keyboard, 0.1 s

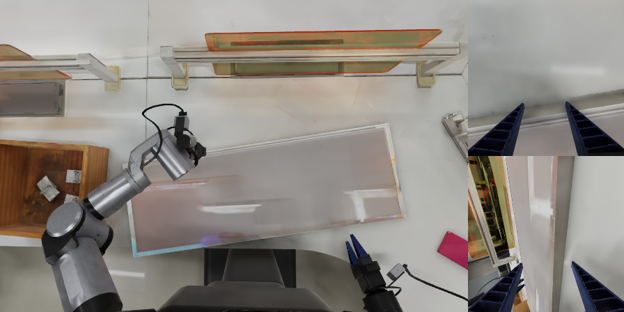R 337 944 -216, -18 50 85, 10 86 -49, 71. L -189 984 78, 0 99 16, 100 0 0, 61. Camera 1011, -4 100 6, 100 4 0

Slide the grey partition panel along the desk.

L> s5
